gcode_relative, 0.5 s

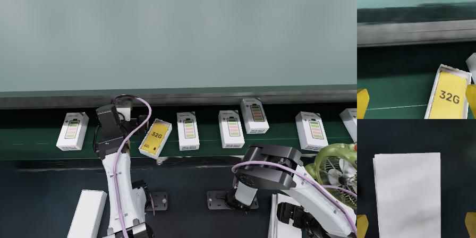R -69 -374 111, 32 -12 -94, -30 -95 2, 94. L 273 218 217, 80 -4 -59, -4 -100 2, 94. Camera -138 28 849, 54 0 -84, -2 -100 -1

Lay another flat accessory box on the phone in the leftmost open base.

T1 G91 G1 X-1.0 Y0.7 Z-0.4 A0.1 B0.0 C0.0 S94.4
T2 G91 G1 X0.0 Y0.0 Z0.0 A0.0 B0.0 C0.0 S94.4
